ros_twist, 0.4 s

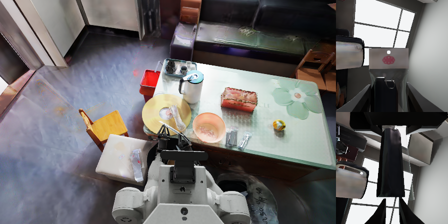R 478 -14 173, 86 42 30, -45 31 84, 15. L 536 94 169, 86 -9 49, -45 30 84, 42. Camera -123 47 1382, 54 2 -84, 4 -100 0

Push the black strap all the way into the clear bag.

right_twist: {linear: {x: -0.029, y: -0.026, z: -0.002}, angular: {x: -0.10, y: 0.06, z: 0.21}}
right_gripper: {position: 0.055}
left_twist: {linear: {x: 0.004, y: -0.001, z: 0.002}, angular: {x: 0.00, y: 0.00, z: 0.00}}
left_gripper: {position: 0.034}
